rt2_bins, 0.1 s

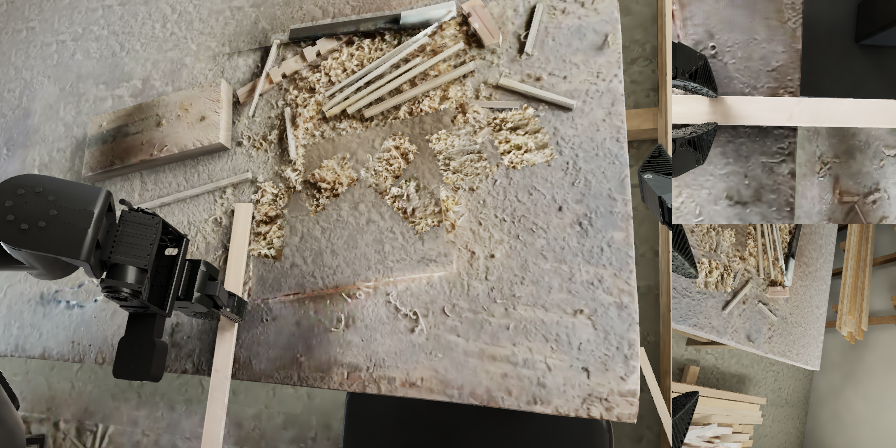R 374 -321 217, 77 26 -59, 31 -95 -2, 95. L 205 261 18, -15 14 -98, -3 99 15, 25. Camera 140 -213 715, 26 40 -88, 11 -92 -38

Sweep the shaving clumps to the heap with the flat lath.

0 128 128 128 128 128 128 0 128 117 128 127 127 131 255
